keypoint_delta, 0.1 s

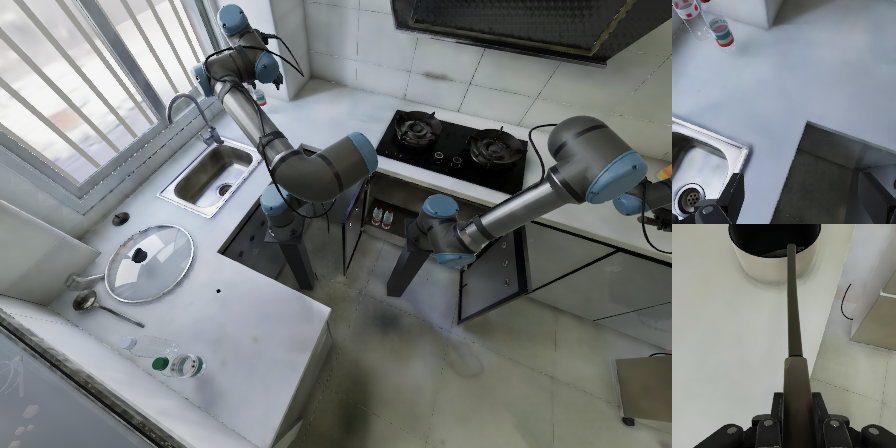R 1174 836 488, 57 82 -2, -9 3 -100, 24. L -280 557 957, 2 87 49, 100 2 -7, 87. Camera 977, -2 85 52, 100 3 0

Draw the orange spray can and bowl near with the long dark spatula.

R486500505499501477503499524
